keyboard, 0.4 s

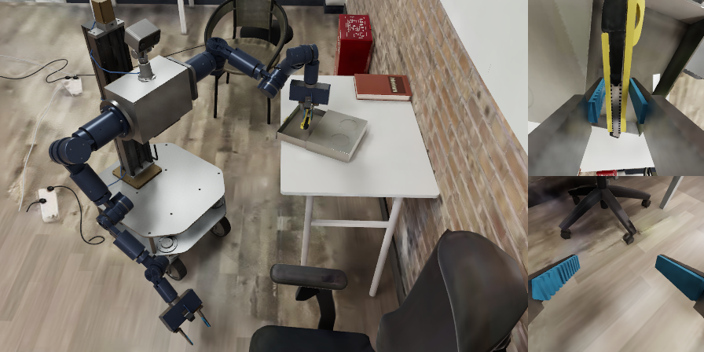R -258 1805 941, 57 69 -45, -63 0 -78, 91. L 186 1267 1646, 0 100 1, -98 0 22, 27. Base. Camera 1351, 0 70 71, 100 0 0

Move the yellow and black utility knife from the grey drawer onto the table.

R> d2 r3 L> r3 x27
